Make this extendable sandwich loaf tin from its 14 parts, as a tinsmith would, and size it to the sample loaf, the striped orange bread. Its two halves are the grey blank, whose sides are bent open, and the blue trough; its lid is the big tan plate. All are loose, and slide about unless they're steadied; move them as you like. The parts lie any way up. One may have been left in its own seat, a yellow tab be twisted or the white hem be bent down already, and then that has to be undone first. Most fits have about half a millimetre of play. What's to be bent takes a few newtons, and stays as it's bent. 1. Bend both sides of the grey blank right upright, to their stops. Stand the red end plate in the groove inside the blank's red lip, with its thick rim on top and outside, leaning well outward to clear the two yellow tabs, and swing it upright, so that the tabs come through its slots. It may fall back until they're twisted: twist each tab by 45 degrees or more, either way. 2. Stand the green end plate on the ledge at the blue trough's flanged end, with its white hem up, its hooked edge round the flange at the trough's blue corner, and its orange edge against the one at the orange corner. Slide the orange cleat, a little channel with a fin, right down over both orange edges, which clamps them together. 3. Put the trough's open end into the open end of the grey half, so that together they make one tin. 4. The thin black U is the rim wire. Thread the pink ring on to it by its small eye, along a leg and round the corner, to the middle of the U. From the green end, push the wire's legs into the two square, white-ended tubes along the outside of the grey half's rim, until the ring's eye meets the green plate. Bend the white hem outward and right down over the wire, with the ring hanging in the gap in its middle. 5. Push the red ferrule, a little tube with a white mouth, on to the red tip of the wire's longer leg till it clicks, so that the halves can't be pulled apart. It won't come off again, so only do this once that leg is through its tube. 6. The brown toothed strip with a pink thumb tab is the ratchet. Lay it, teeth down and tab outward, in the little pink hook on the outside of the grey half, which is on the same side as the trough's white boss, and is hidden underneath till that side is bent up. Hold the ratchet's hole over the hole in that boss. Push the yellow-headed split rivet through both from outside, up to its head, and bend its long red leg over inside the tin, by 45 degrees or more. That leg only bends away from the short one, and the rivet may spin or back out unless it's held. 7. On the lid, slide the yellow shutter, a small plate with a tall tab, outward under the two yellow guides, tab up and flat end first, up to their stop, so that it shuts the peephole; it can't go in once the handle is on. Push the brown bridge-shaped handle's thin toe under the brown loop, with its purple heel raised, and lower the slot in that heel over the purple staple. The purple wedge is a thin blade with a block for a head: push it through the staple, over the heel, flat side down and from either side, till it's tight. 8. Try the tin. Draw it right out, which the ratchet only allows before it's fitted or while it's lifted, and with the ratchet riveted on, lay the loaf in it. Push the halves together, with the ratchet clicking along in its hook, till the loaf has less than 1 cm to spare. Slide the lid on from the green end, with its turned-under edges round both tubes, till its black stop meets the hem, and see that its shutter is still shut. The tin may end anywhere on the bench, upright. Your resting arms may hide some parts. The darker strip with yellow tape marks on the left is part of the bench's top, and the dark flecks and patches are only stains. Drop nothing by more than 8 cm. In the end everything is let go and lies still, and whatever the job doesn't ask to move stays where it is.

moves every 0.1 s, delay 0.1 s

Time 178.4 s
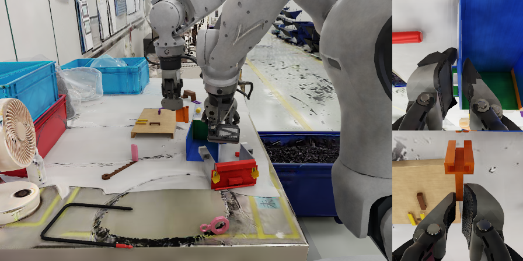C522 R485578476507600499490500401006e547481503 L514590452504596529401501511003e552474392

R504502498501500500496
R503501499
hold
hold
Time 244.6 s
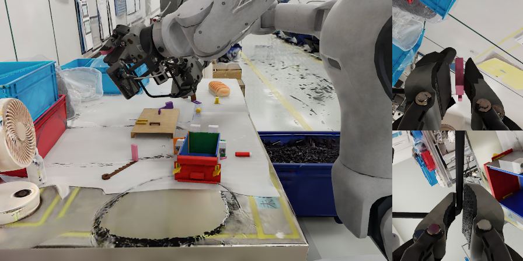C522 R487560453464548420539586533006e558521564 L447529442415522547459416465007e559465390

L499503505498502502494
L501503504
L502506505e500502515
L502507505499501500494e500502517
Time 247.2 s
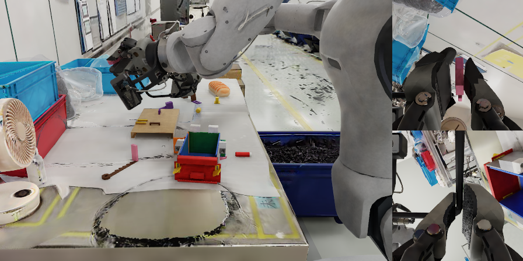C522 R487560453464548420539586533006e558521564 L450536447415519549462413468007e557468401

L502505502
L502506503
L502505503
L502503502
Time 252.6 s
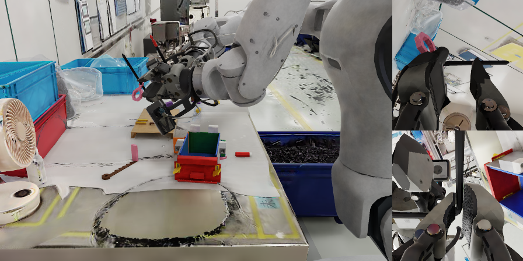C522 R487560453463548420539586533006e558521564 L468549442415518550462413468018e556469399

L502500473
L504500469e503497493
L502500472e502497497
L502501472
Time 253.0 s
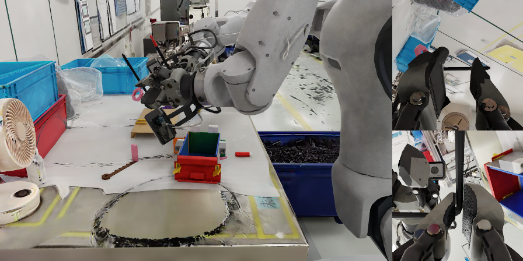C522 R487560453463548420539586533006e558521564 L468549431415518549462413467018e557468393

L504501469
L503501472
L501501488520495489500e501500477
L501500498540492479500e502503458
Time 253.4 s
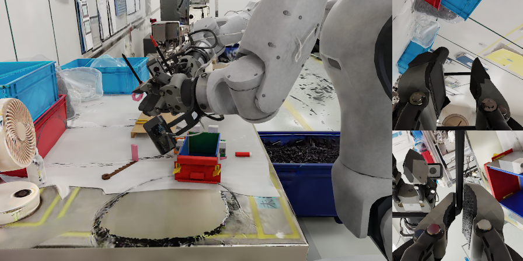C522 R487560453463548420539586533006e558521564 L469550422415519549457420458018e557468386

L500498500548490476500
L500498500549489476500
L499499500548489476500
L500500500548490476500
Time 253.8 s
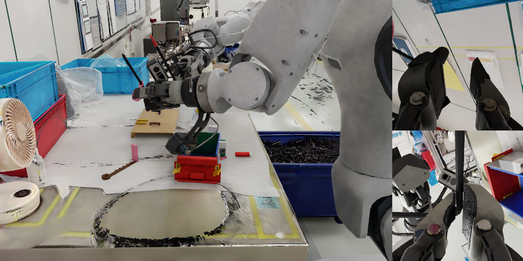C522 R487560453463548420539586533006e558521564 L468550421415518549449485415018e558473367

L500499500548490476500
L500499500548490475500
L505503501529486484500
L510507502509483492500e496511495
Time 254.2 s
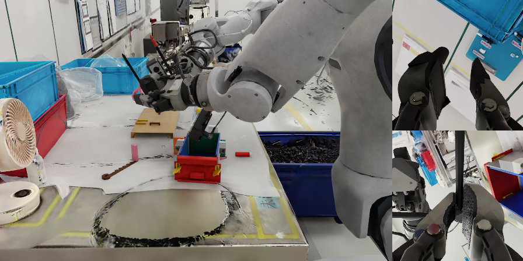C522 R487560453463548420539586533006e558521564 L468550419412518543471550418018e560480353

L517510509502485494500e491508504
L517510508502484494500
L516511508501484493500
L516511509501485492500
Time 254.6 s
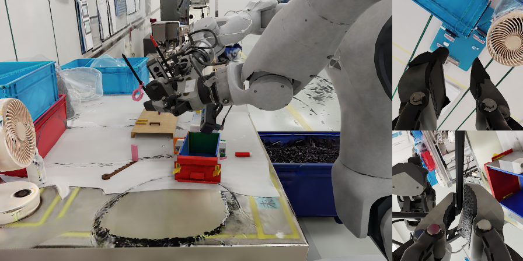C522 R487560453463548420539586533006e557520564 L474555420405526519497553415018e556483355

R497500502507498499495 L515510508501485492500
R493501504515496499495 L514509508502486491500
R489497502518495500495 L514509508502486490500
R490497502518495500495 L512508507501486491500
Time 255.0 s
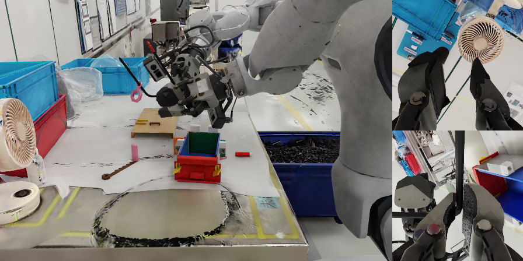C522 R485561455468562428540578549006e554516560 L481559420408539498524552418018e551485363

R490498502518496500495 L512508508502487490500
R490499502519496500495 L513509506503487488500
R491498501519495499495 L512507506503487488500
R490498501518495499495 L511507506504488488500e500486522
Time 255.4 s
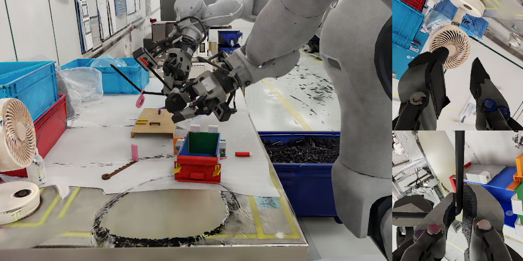C522 R481561457474580445538560570006e549506550 L487563422418554481549548427018e549484370

R489499502518495500495e491462462 L510507506505490488508e503482520
R490500503519496500495e494459458 L509504503504490488508
R491498504517497501495 L510505503505490487510
R493498501512497501495 L510506505507491486506
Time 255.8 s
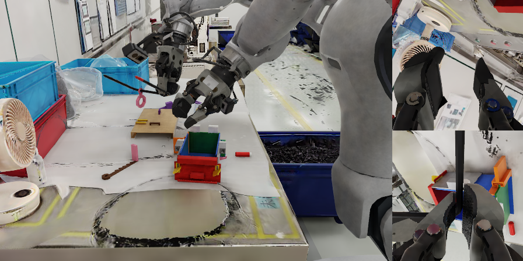C522 R478561458479591465535541584006e545495538 L492567423434570473568540438027e549480375

R495500501508498502495 L510507505509492486508e504491504
R495500502506498504495e505480484 L510507504510491486506e505491502
R494500503507497507495e507476483 L508504502509492488500
R491499506511496510495 L509506503510493488500
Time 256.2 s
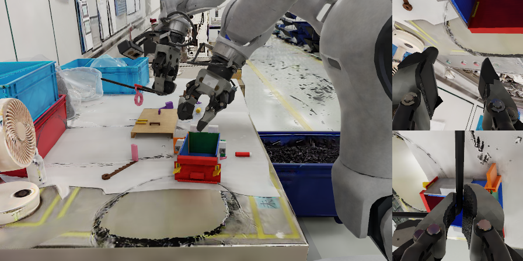C522 R476560459475593473530534589006e545489531 L497570424454585476582531451035e550479374

R492500504511496510495 L510507503511494487500
R493500503510496509495 L510507503512494487500
R495501503511496507495e508481475 L509507503513494488500
R495500503513496505495e509478467 L510508503514494488500
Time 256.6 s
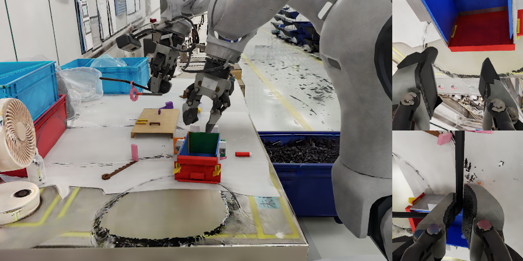C522 R473561460466593484522524595006e547484524 L502573426472595488590521463035e550482369

R493499505515495505495 L510508503515494489500
R493499503514495504495 L510507502515495490500
R495500502514496503495 L511507502515495490500
R495499502514496503495e509490462 L511507503516494490500
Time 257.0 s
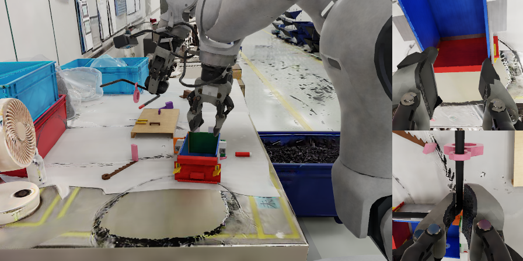C522 R471560461462593501515505599006e549478513 L507576427488599507595513473035e552487360

R497499501508498502495e510490471 L510508503516495492500
R497498502504499502495 L510508503516495493500e508525472
R498499502 L507505501510497495500e505518482
L506504501509497496500
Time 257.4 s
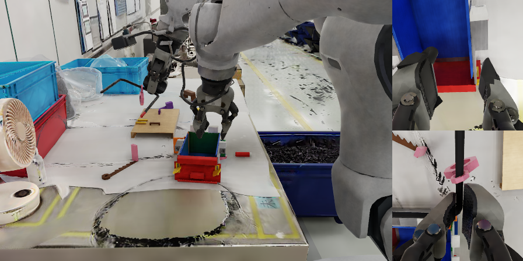C522 R471560461461592506513499599006e551476505 L511578428498597526598507481035e554494350

Re506495489 L506504503511497496500
Re507494487 L506505501510497496500
R498498502 L504503501506498497500
L504503501505498498500
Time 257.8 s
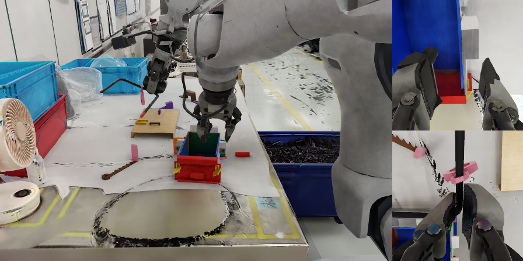C522 R470560462460591507512498599006e552475503 L513579429502593537599504485035e556499345

L504503502507498497500
L505504501508498497500
Re505496491 L505504501508498497500
Re505496490 L504503500506498498500
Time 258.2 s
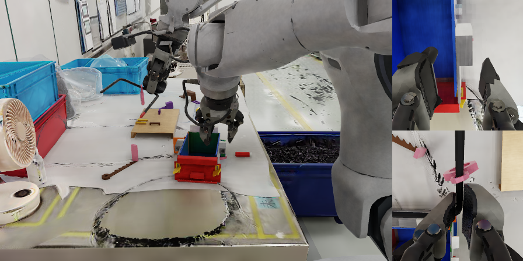C522 R470560461461592506512499599006e552475503 L515581430504588547599501488035e558501342

L502502500
hold
hold
hold
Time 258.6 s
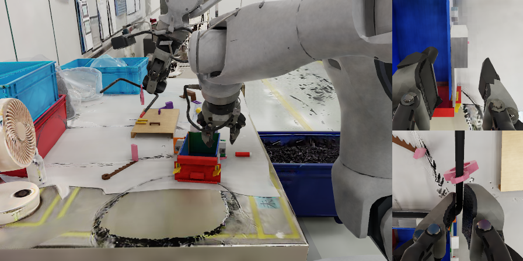C522 R470560461460592507512498599006e553474501 L516581430505587549599501489035e559503341

hold
hold
hold
hold
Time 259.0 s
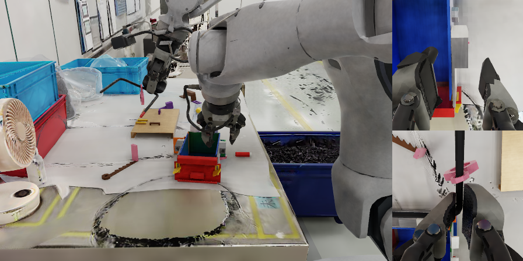C522 R470560461460592507512498599006e554473501 L516581430505587549599501489035e558503341

R512503508 L500511506
R525507516500500499495 L500522511
R520505513 L502518509
R520503513 L502513506
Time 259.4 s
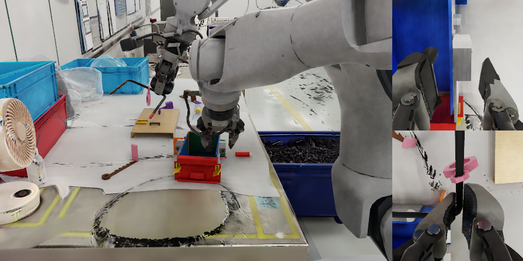C522 R477562466462592507513497599006e556470505 L516586433505587549599501489035e557505343

R525505516499500499495 L500512506
R521505512 L501509505
R520504512e512489508 L501504502
R525505516e516487511 L500502501
